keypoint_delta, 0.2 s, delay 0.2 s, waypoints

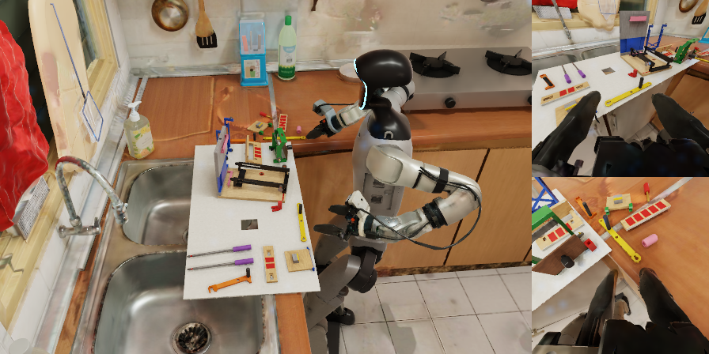R 161 877 1279, -63 68 36, 60 14 78, 29. L 159 841 844, -84 24 48, 50 2 87, 72. Camera 919, 0 64 77, 100 0 0

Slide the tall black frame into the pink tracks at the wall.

R486505478507505506498496503 L500500501500500499500500498
